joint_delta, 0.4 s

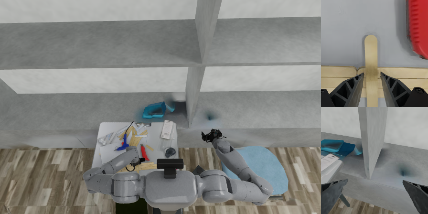R joints -95 -27 63 -98 59 8 -7, 468 -305 206, 81 20 -55, 24 -97 1, 82. L joints 72 -38 -26 -91 -112 33 51, 265 244 16, 0 0 -100, 15 -99 0, 25. Camera -159 20 1510, 55 2 -84, 0 -100 -3

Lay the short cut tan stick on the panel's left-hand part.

L461456446479359418660500
